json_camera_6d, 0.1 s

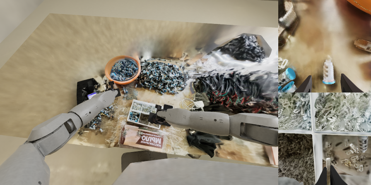R 104 213 876, -15 34 93, 95 31 4, 4. L -213 9 1015, -8 1 100, 97 -25 8, 36. Base. Head -6 62. Camera 931, 0 -47 -88
{"right": {"position": [0.104, 0.213, 0.876], "rotation": [0.269, -0.890, 0.369, 0.951, 0.305, 0.041], "gripper": 0.004}, "left": {"position": [-0.213, 0.009, 1.015], "rotation": [-0.245, -0.969, -0.014, 0.966, -0.245, 0.082], "gripper": 0.036}, "base": [0.000, 0.000, 0.000], "head": [-0.104, 1.081]}

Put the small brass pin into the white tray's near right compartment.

{"right": {"position": [0.103, 0.213, 0.886], "rotation": [0.272, -0.891, 0.364, 0.951, 0.307, 0.039], "gripper": 0.000}, "left": {"position": [-0.211, 0.011, 1.020], "rotation": [-0.245, -0.969, -0.014, 0.966, -0.245, 0.078], "gripper": 0.037}, "base": [0.000, 0.000, 0.000], "head": [-0.104, 1.081]}
